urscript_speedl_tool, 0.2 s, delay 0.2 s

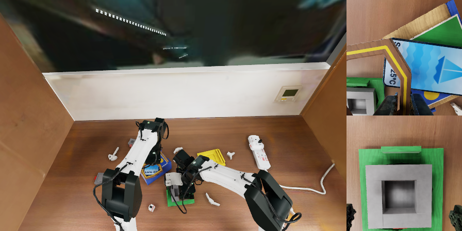R 8 811 300, -34 94 -1, -11 -2 99, 88. L -125 720 388, -18 98 -1, -11 -1 99, 8. Camera 882, -2 72 69, 100 3 0

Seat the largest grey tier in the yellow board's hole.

speedl(in_tool([-0.002, -0.003, 0.002, 0.00, 0.00, 0.00]), a=5) # right
rq_move(0) # right
speedl(in_tool([-0.006, 0.007, 0.028, 0.05, 0.06, -0.02]), a=5) # left
rq_move(255) # left
